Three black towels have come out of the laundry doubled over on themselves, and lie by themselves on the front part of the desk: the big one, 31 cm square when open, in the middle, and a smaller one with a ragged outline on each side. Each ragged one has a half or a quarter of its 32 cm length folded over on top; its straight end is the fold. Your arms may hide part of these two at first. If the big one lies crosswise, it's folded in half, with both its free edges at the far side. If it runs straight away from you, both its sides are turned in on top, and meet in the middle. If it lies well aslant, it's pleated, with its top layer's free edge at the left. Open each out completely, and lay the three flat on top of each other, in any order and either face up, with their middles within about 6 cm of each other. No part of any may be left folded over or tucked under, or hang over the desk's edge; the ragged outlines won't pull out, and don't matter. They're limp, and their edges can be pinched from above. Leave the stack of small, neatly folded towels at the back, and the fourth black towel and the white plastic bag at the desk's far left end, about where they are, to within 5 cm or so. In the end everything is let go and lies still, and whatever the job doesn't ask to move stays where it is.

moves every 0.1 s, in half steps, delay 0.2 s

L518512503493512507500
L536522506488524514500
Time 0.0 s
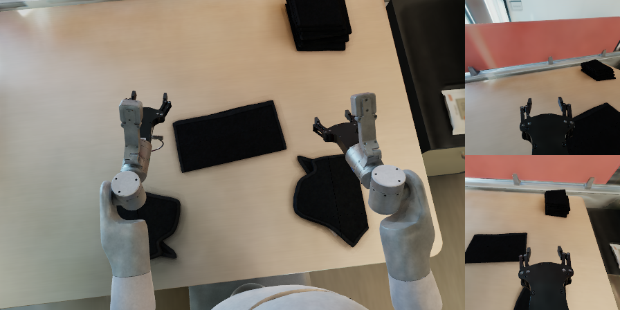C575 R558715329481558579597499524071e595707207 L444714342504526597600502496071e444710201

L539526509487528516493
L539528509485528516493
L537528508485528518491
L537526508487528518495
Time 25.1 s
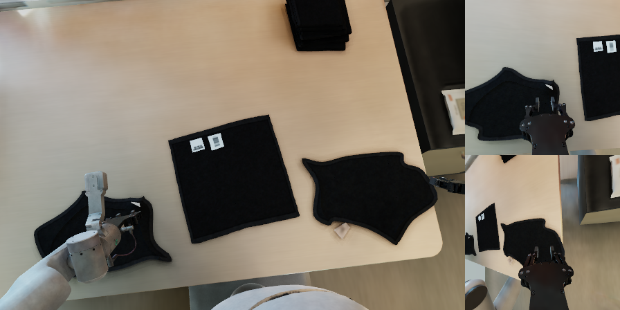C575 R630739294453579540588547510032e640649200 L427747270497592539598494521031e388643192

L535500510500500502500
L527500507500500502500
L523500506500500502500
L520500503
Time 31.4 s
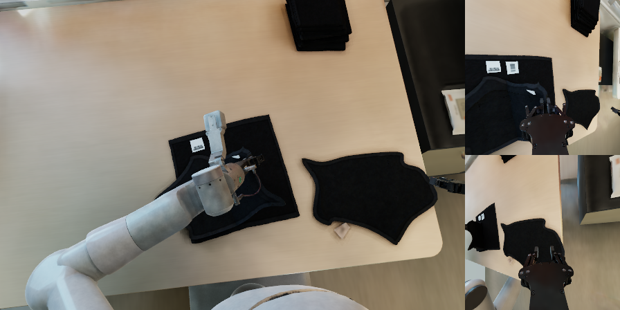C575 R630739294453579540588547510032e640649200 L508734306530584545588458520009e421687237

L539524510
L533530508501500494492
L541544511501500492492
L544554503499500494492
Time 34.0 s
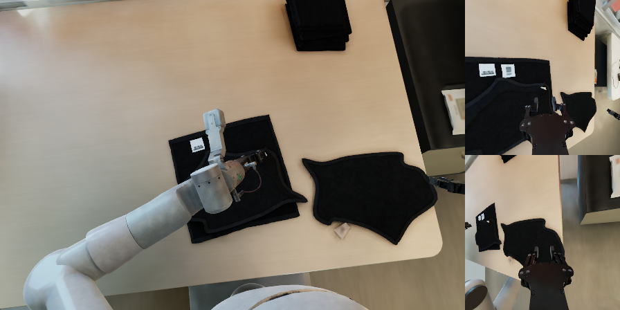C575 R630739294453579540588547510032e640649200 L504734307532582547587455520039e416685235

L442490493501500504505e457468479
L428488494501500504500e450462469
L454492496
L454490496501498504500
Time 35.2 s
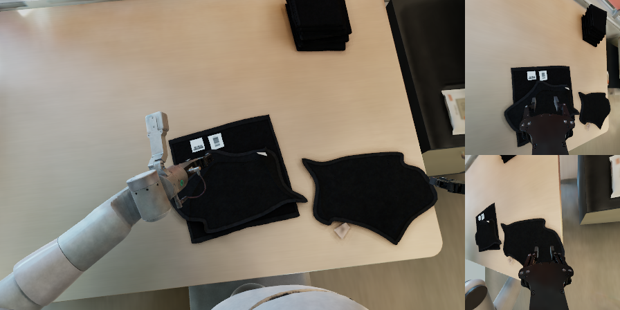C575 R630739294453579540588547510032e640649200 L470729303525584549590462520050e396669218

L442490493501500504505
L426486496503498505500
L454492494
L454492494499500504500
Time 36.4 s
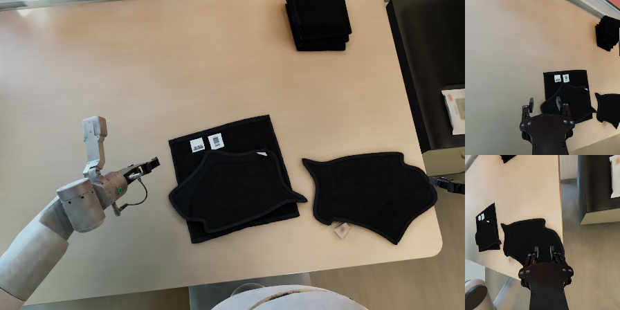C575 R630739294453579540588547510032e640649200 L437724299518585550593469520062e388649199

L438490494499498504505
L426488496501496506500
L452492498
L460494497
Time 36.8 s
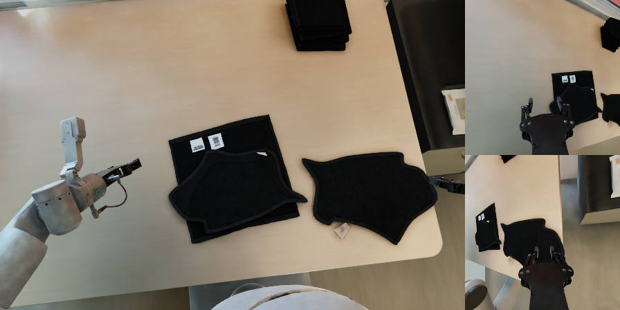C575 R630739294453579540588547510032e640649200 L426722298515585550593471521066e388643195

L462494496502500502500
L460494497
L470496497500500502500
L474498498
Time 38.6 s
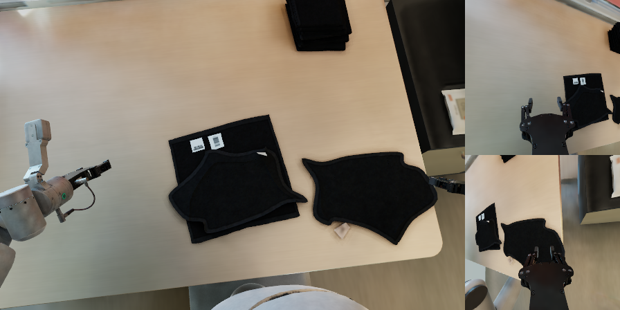C575 R629740294454579540588547510032e640649200 L412720296512585551594474521066e388637190

R455510529506498501500e500514510
R442510535508496501500e499516516
R432506543510496500500e499518518
R424504544510496502500e498518522
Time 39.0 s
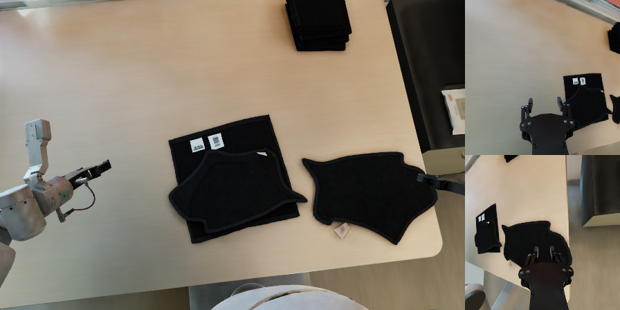C575 R621743298453577543587547513032e640652202 L412720296512585551594474521066e388637190

R415500547510496502500e500518526
R411496548510496500500e499518528
R403492547512496502500e499518530
R401488545512496502500e498516534
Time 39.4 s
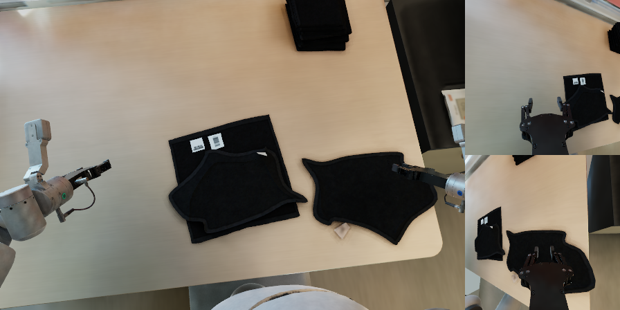C575 R605745306452575546587546517032e640655206 L412720296512585551594474521066e388637190

R402484541510498500500e498512536
R402478539508498499500e498510538
R404478531508498499500e498508538
R411474526509500497500e498504538
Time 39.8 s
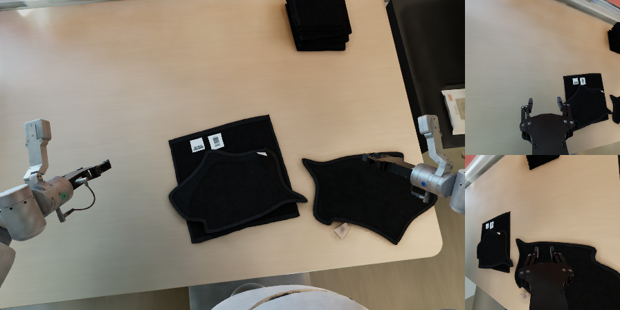C575 R585744312452572549587545520032e639658213 L412720296512585551594474521066e388637190

R416474517505502497500e498500538
R424474508503502496500e498496538
R435476501501504494500e498492536
R446478495499504492500e498490534
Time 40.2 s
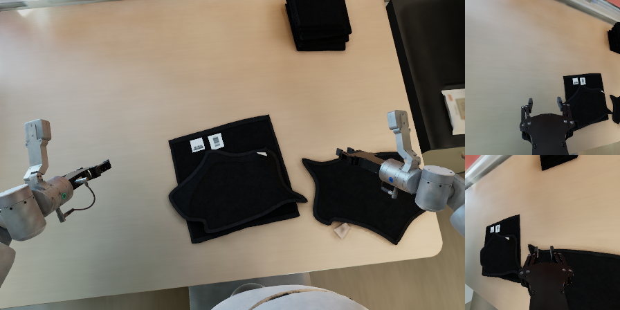C575 R568742314454573551589542518032e639658220 L412720296512585551594474521066e388637190

R453480488499504492500e499488530
R464482482497506491500e499486528
R474486475496506489500e500482524
R484486473496506489500e500482522
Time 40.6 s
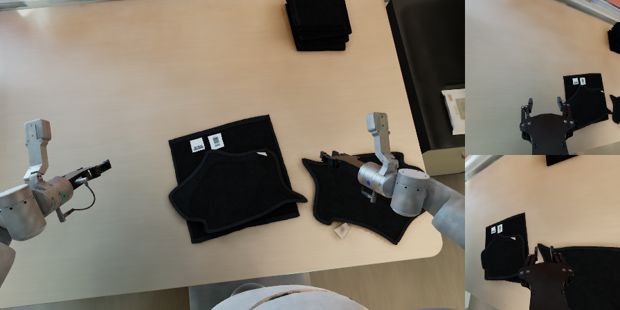C575 R559740310462577551592537513032e638656226 L412720296512585551594474521066e388637190

R491488470494508489500e499482518
R499492467494508487500e499482516
R503490468494506489500e500482514
R509492469492508489500e500482512
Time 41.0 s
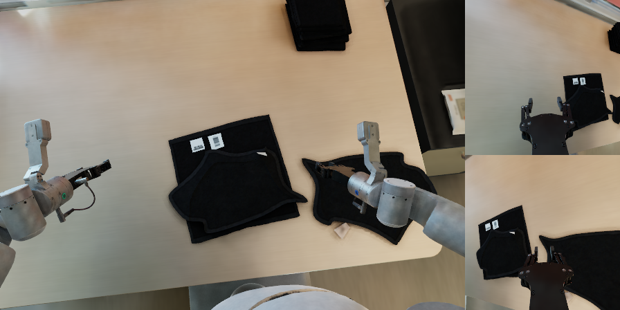C575 R557740302472583548596529505032e638653230 L412720296512585551594474521066e388637190

R513494470494508489500e500484510
R510492473496506489500e501486506
R512494476495506491500e501488506
R509494481495504493500e501490504
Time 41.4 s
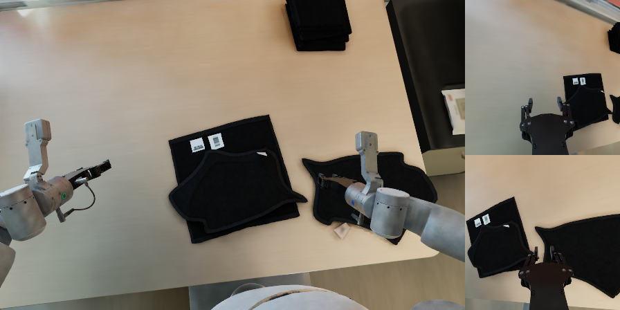C575 R560740294482588544598521498032e638650232 L412720296512585551594474521066e388637190

R510494487497502495500e500492502
R505496495e500496500
R504498499e500498500
hold
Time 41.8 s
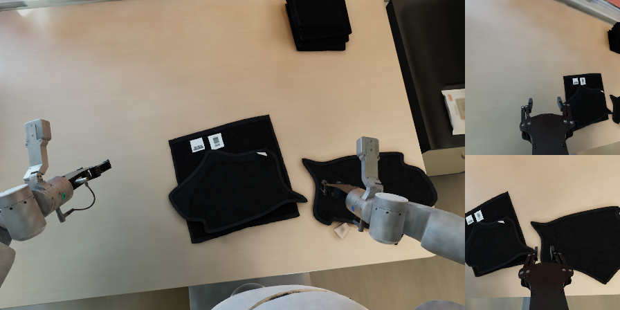C575 R561740291485590541598518496032e638649232 L412720296512585551594474521066e388637190

hold
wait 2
R489518482508502487500
R478536462516504476500
R459550441511500480500
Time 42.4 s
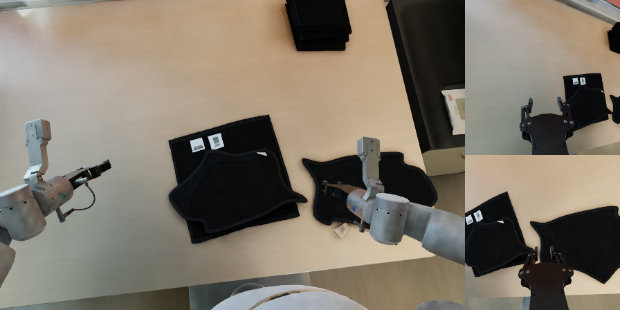C575 R563740292491588546599513494032e637652234 L412720296512585551594474521066e388637190

R462548445507498485500
R473538457504498488500
R486536475501500494500
R492534487
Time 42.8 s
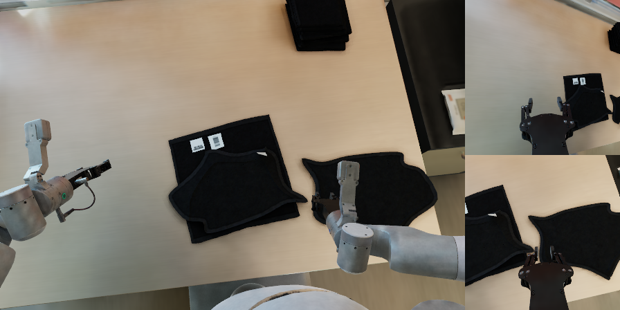C575 R557748283503584554600500495032e631664241 L412720296512585551594474521066e388637190

R499530494
R497524493
R499520496
R499514496
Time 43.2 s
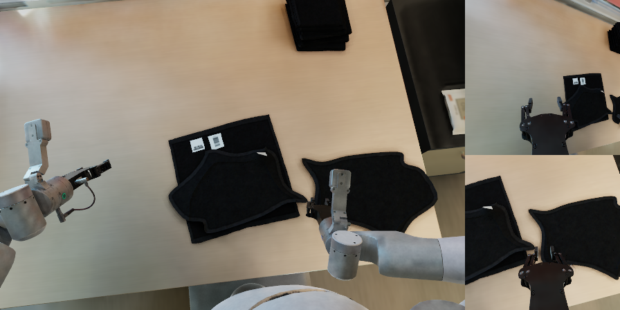C575 R556753281503585553600500494032e629668242 L412720296512585551594474521066e388637190

R500514498
R500516498
R500516498
R501514496
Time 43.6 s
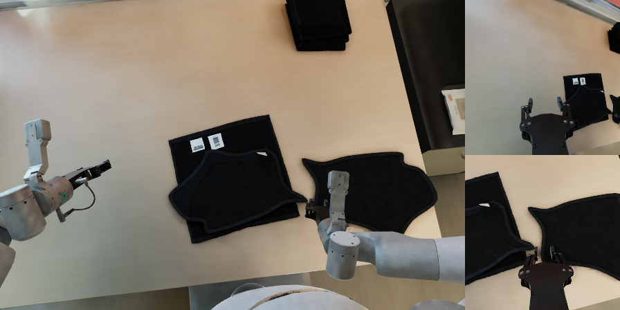C575 R556756281503585553600500494032e628669242 L412720296512585551594474521066e388637190

R500508498500500500468
R500504498500500500468
R498502498500498500480
R500502498500498500493
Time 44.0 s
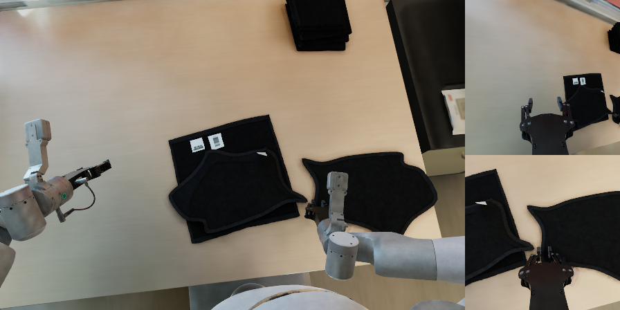C575 R556757281503585553600500494009e628670242 L412720296512585551594474521066e388637190

R500502498498500500493
R502502498498500498493
hold
hold
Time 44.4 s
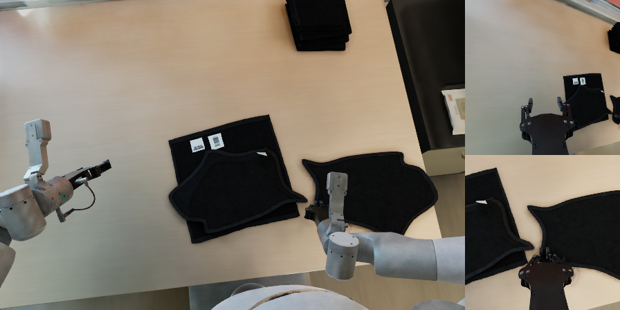C575 R556758281503585553600499495009e628670242 L412720296512585551594474521066e388637190

hold
hold
R494474513502500512493
R486450524502500525493
R488430537503502531493
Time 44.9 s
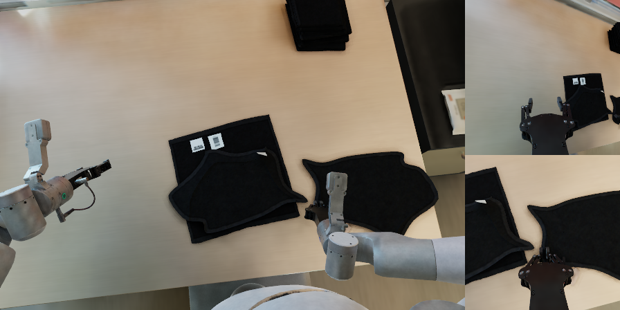C575 R555756281500585553600503496009e629667241 L412720296512585551594474521066e388637190

R487422542503502533493
R484416546505502533493
R480414545504502535493
R477416543502496535493
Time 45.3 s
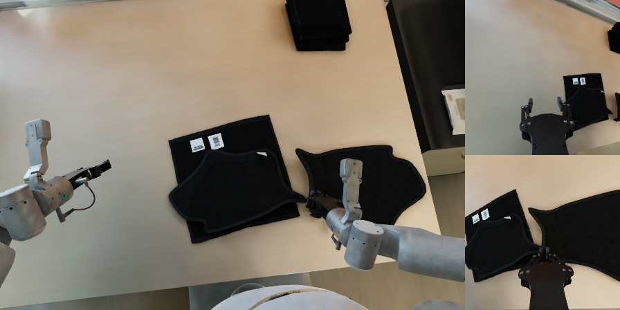C575 R550742288479582553596528495009e636656235 L412720296512585551594474521066e388637190

R476416545505490531493
R470408548504486527493
R462404546502482523493
R451400549506482515493
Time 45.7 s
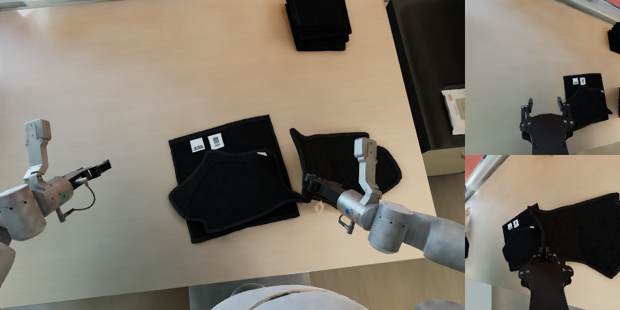C575 R543725295456575550587550501009e639647231 L412720296512585551594474521066e388637190

R444402541505482509493
R432404533503480507493
R426408528504480503493
R414416520504484503493
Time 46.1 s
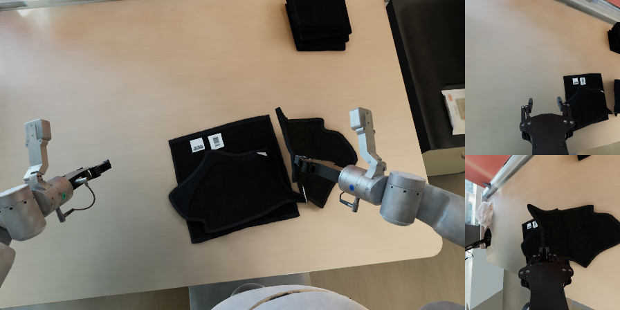C575 R532707302444571543582556512009e637647235 L412720296512585551594474521066e388637190

R403422512504488503493
R410462495504492503493
R419494485
R429518474e451550549
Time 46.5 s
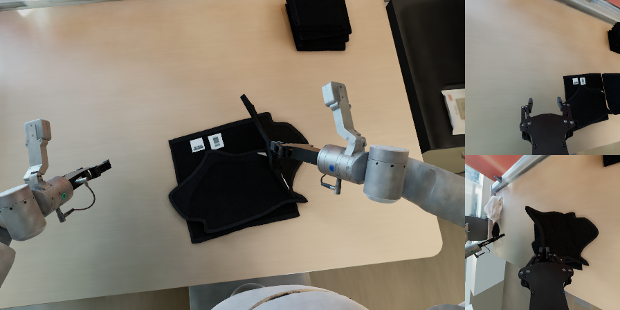C575 R515694305441570540580557520009e630653249 L412720296512585551594474521066e388637190

R434532471e453556537
R438544468
R445550467
R465532476
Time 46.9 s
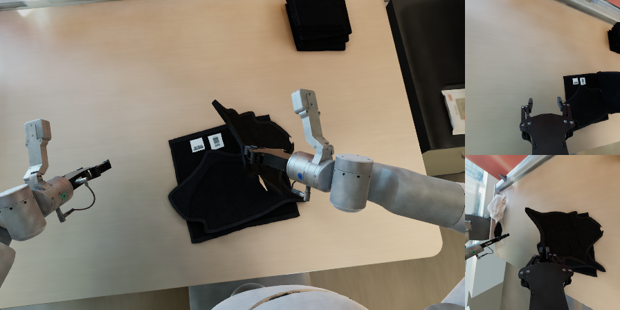C575 R503700301440569541580557520009e621661258 L412720296512585551594474521066e388637190

R465534478
R459546481e460544512
R448554471e453550513
R465538476
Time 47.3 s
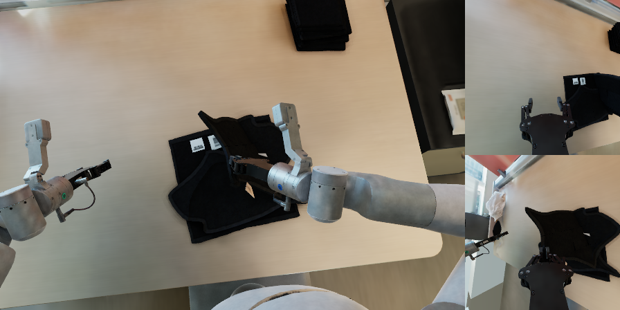C575 R495707298440569541580557521009e615667261 L412720296512585551594474521066e388637190

R467536476
R459546479
R450554471
R467534478
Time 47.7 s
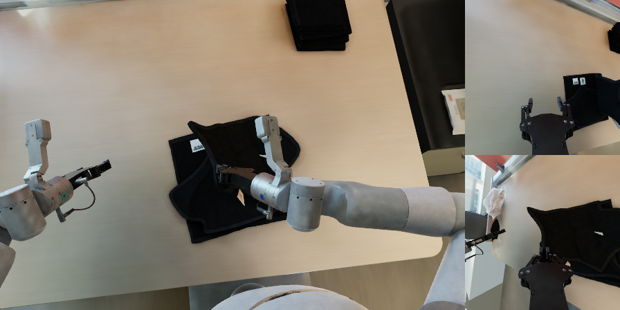C575 R487715294440569540580557521009e607674263 L412720296512585551594474521066e388637190

R469536479
R461546479
R452556472
R467536478
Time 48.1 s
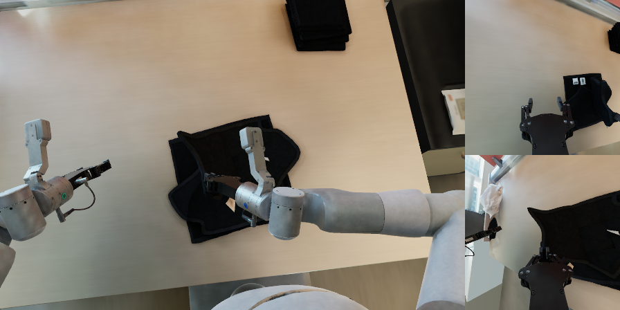C575 R480723291440569540580557520009e600679264 L412720296512585551594474521066e388637190

R469538479
R462548482500500498493
R456560474
R471536481
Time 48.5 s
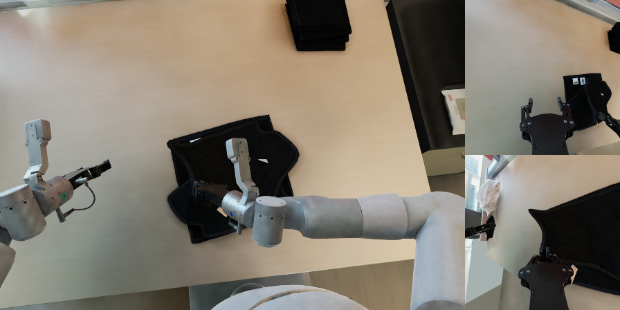C575 R473732288441570540580556520009e593684263 L412720296512585551594474521066e388637190

R473538481499498496493
R466550482501500492493
R463554476501500492493
R467548478501498494493
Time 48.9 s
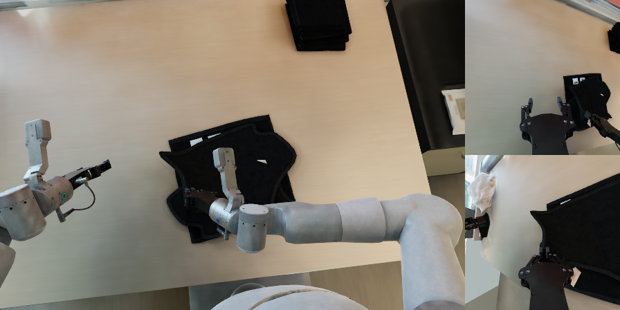C575 R466741285443572541582553521009e585688263 L412720296512585551594474521066e388637190

R474546484499498492493
R486524489499500496525
R493504493500500500525
R499490496500500500519
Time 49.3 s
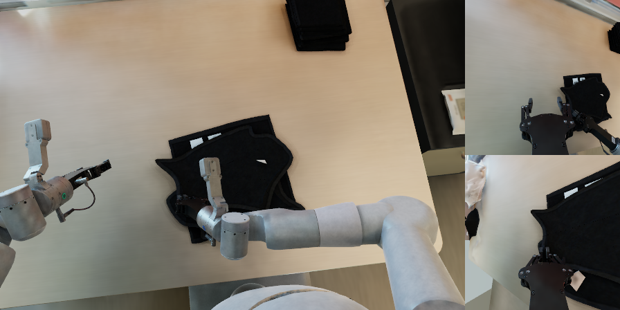C575 R461749282446574541584550521013e577691262 L412720296512585551594474521066e388637190

R501480496500500500505
R498436498
R500400502
R495428505
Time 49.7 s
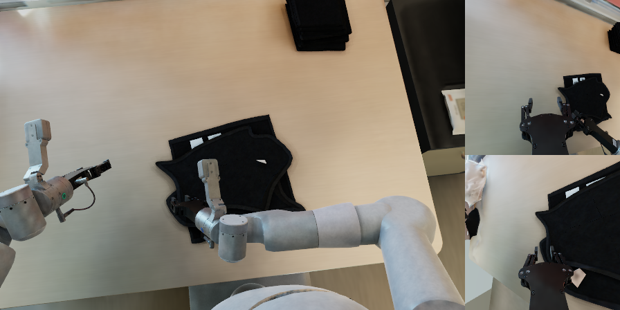C575 R462744281447575541585549520032e577690263 L412720296512585551594474521066e388637190

R497476504
hold
hold
R526486504500500500505
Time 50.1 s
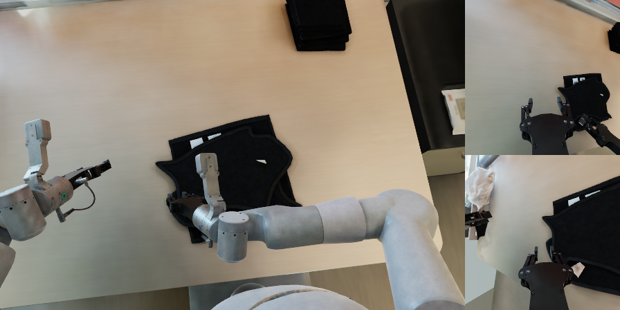C575 R461735282446573541584550521032e579688265 L412720296512585551594474521066e388637190

R551470510500498500505
R563464521
R548474518
R548478514
R559474514e558464507
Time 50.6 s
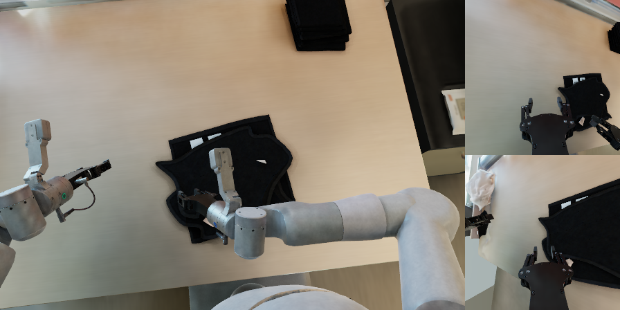C575 R471730284446573541584550522037e588684266 L412720296512585551594474521066e388637190

R568470519e566456505
R548476518
R548484514500502498508
R561484512500500500508
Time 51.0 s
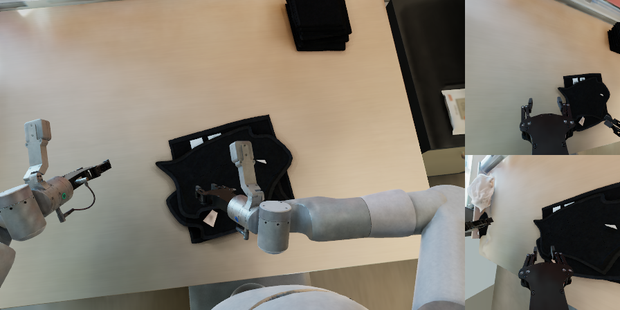C575 R482725287446574541584550522037e599678265 L412720296512585551594474521066e388637190

R572482518502500500505
R552488515
R551490512
R561492510
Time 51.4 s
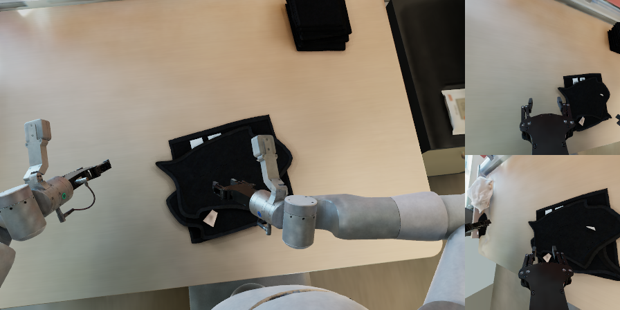C575 R494722289447574541584549522044e611672261 L412720296512585551594474521066e388637190

R576492517
R555494513
R555496513500502500508
R563494510500500502508
